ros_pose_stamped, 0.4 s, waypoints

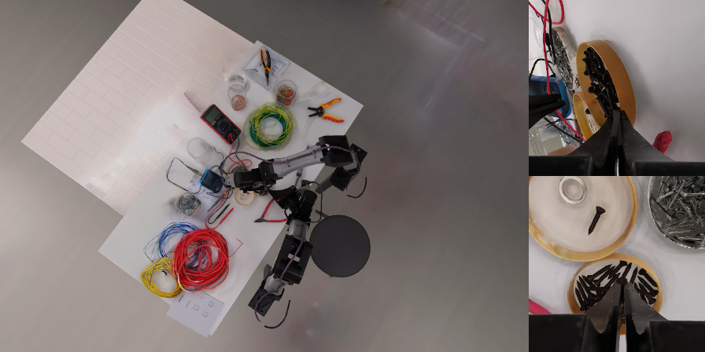R 294 -6 55, 29 25 -92, 66 -75 0, 3. L 213 -29 24, 80 -30 -51, -52 6 -85, 0. Camera 146 136 1351, 10 -15 -98, -83 -56 0
right_pose: {position: {x: 0.2944, y: -0.0063, z: 0.0545}, orientation: {x: -0.918, y: -0.346, z: -0.182, w: 0.069}}
right_gripper: {position: 0.0027}
left_pose: {position: {x: 0.2126, y: -0.0294, z: 0.0235}, orientation: {x: -0.540, y: 0.683, z: -0.423, w: 0.252}}
left_gripper: {position: 0.0000}

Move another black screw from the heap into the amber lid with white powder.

right_pose: {position: {x: 0.2950, y: -0.0035, z: 0.0705}, orientation: {x: -0.915, y: -0.345, z: -0.194, w: 0.076}}
right_gripper: {position: 0.0000}
left_pose: {position: {x: 0.2075, y: -0.0224, z: 0.0095}, orientation: {x: -0.539, y: 0.698, z: -0.402, w: 0.247}}
